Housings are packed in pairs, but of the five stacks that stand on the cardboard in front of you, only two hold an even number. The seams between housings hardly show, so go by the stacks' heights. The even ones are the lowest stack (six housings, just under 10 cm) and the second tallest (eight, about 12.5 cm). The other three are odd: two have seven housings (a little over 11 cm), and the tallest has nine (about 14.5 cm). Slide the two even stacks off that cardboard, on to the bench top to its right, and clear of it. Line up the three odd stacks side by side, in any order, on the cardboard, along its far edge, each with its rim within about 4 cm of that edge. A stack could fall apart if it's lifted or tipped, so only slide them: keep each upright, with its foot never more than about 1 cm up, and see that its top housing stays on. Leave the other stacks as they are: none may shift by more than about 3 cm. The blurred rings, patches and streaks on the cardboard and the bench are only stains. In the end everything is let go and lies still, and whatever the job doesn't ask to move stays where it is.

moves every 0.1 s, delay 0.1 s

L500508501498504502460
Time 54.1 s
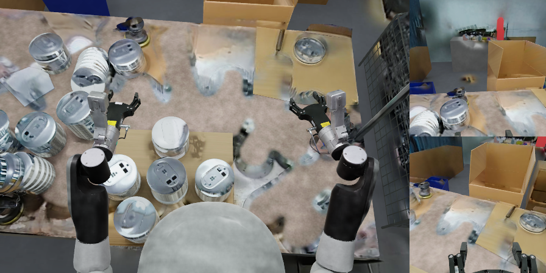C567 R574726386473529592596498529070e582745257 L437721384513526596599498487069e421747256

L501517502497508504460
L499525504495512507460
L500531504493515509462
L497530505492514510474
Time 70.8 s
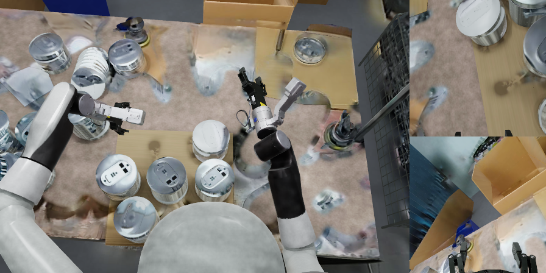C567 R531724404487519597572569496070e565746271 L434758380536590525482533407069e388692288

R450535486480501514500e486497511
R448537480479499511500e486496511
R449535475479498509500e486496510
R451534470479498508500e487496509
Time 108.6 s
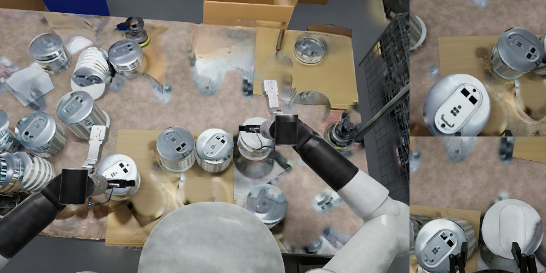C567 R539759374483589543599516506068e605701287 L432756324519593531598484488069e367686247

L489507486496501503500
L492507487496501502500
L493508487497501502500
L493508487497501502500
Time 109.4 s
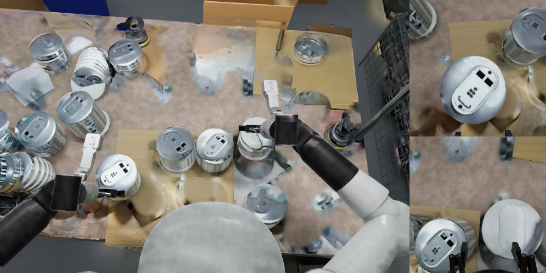C567 R539759374483589543599516506068e605701287 L424758318513596526599490487069e367682242

L496506489497501501500
L497505491
L500504494
L501504494
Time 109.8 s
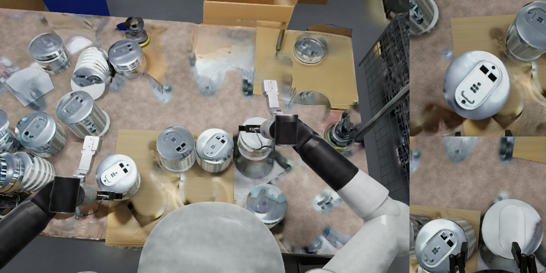C567 R539759374483589543599516506068e605701287 L423759316512596524599491487069e367681241

L501504495
L501504495
L501503495
L501502496
L501501498
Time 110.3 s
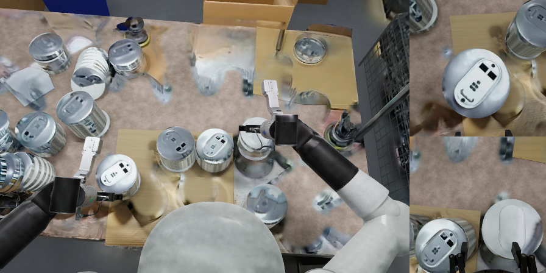C567 R539759374483589543599516506068e605701287 L423760315512596523599491487069e367681241

hold
hold
hold
L495511491498500502500
L491522482496501503500
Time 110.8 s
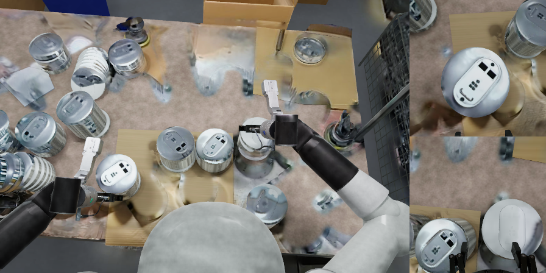C567 R539759374483589543599516506068e605701287 L423761314511597523599491487069e367681241

L491531483495502503500
L492534490495502503500
L495536492495503503500
L498523494496502501500
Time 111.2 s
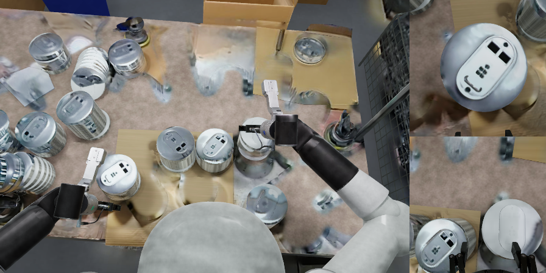C567 R539759374483589543599516506068e605701287 L419773309507598516599496484069e367683242

L500524499497502501500
L497530507497504503500
L500536505496505502500
L501524505498503501500
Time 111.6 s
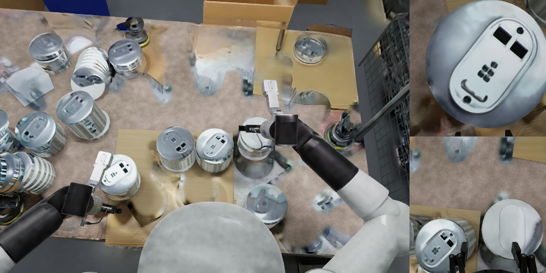C567 R539759374483589543599516506068e605701287 L417784310504599512598498479069e368690247

L501524505498502501500
L500530510498503501500
L502526507497503501500
L503515508
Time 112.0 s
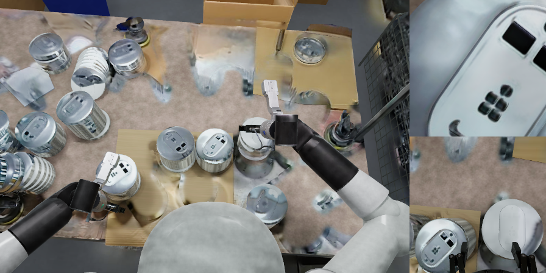C567 R539759374483589543599516506068e605701287 L417795312503600508597499475069e371698252

L503508512
L503503515
L504499517
L506496522
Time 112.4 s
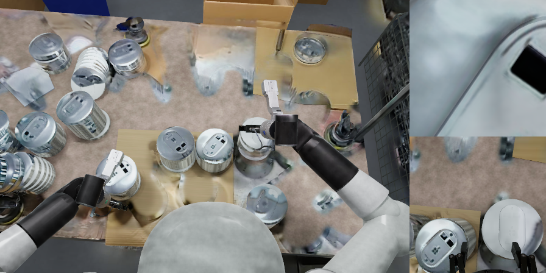C567 R539759374483589543599516506068e605701287 L418799316503600507597499474069e373703256

L507494527e507502520
L508493533e509501524
L508491538
L508492537
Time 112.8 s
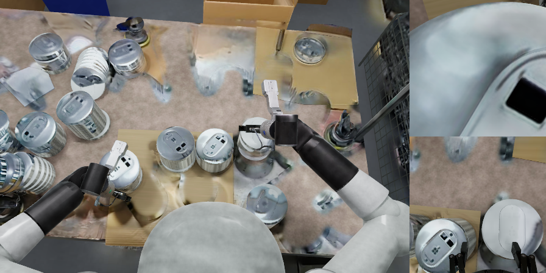C567 R539759374483589543599516506068e605701287 L421798324503600505597499474069e376705263

L509492536
L510492536
L509491535e512494526
L507492526e507488520
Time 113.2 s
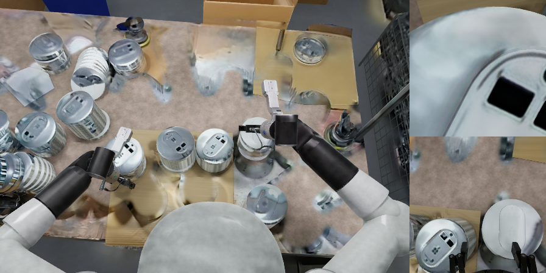C567 R539759374483589543599516506068e605701287 L424797336502600505596499474069e381707271

L504492523
L503494521
L504494519
L504495516e505490513
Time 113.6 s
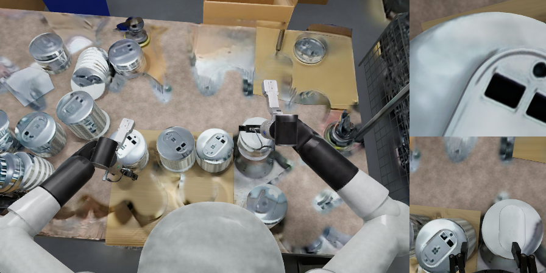C567 R539759374483589543599516507068e605701287 L426796343502600506597499474069e384705278

L504495514e504487513
L502494515
L503495514
L503495514
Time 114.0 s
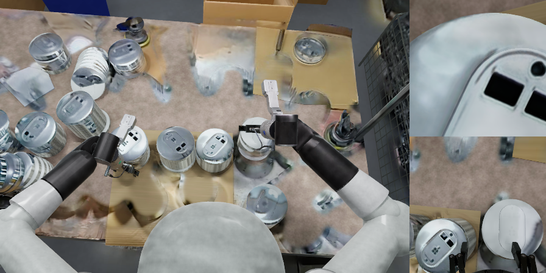C567 R539759374483589543599516507068e605701287 L426796346502600506597499474069e386702282

L504495513e505489511
L503495511e503486510
L501495509
L501496507
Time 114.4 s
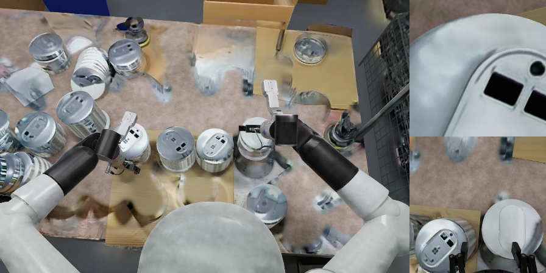C567 R539759374483589543599516507068e605701287 L427795348502600506596499474069e387699284

L501496507
L501496507
L501496507
L501496506
L501497505
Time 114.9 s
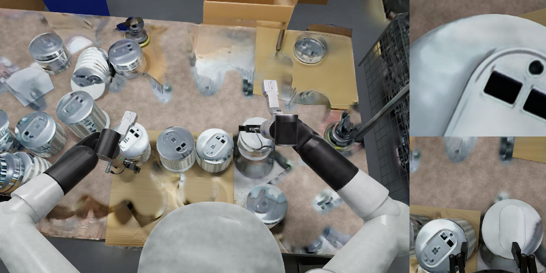C567 R539759374483589543599516507068e605701287 L427795348502600506597499474069e387699285

L501497505
L500497504
L500498502
L500499501
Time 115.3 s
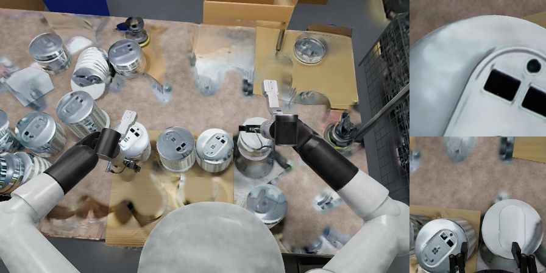C567 R539759374483589543599516507068e605701287 L427795349503600507597499474069e387699285

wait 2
L498497492
L495496484
L496485481502500500500
L497476481504499500500
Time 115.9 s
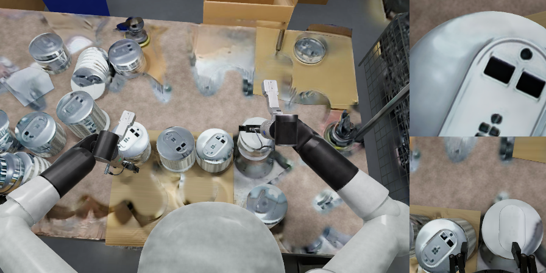C567 R539759374483589543599516507068e605701287 L427792347503600509597500475069e384697281

L497464482506499499500e477477475
L495457481507500498500e476475470
L492455481506501498500
L493455481504501498500
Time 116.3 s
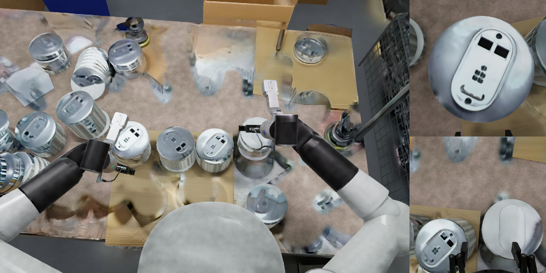C567 R539759374483589543599516507068e605701287 L426776341504598519597500476069e376689272

L495463485503502499500
L496471489503502499500
L497487492
L498498495
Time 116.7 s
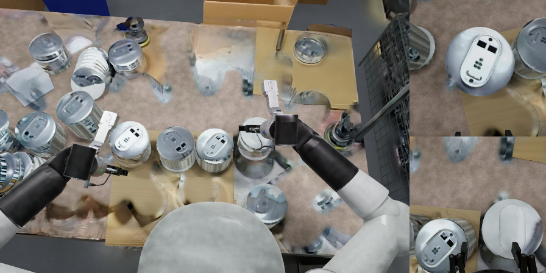C567 R539759374483589543599516507068e605701287 L424761337507597525597500474069e371684262

L500504495
L500504495
L500504495
L500504495
L500503495
L500503496
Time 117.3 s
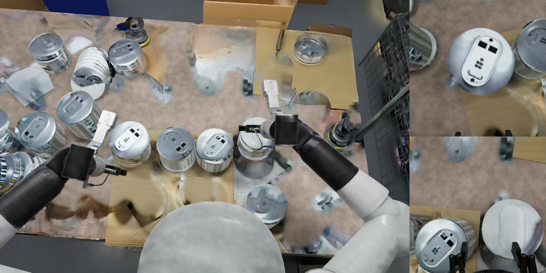C567 R539759374483589543599516507068e605701287 L424761336507597525597500474069e370683261

L500502498
hold
hold
hold
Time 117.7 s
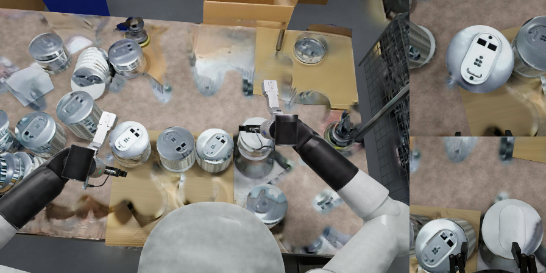C567 R539759374483589543599516507068e605701287 L424761336507597524597500474069e370683261

hold
hold
hold
hold
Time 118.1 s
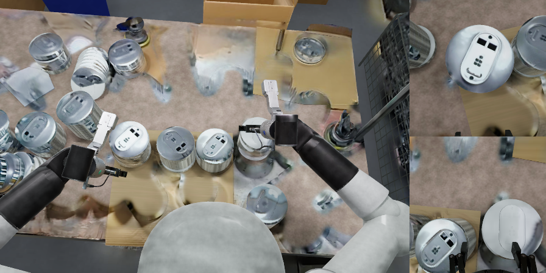C567 R539759374483589543599516507068e605701287 L424761336507597524597500474069e370683261

hold
hold
hold
hold
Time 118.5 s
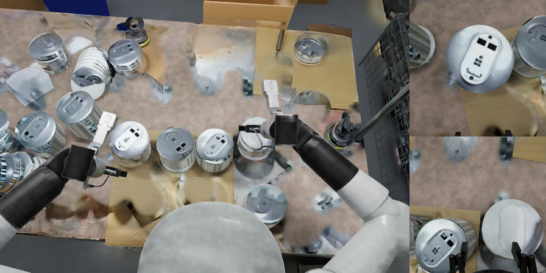C567 R539759374483589543599516507068e605701287 L424761336507597524597500474069e370683261

hold
hold
hold
hold
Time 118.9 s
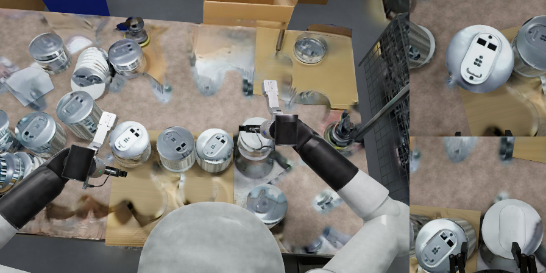C567 R539759374483589543599516507068e605701287 L424761336507597524597500474069e370683261

done
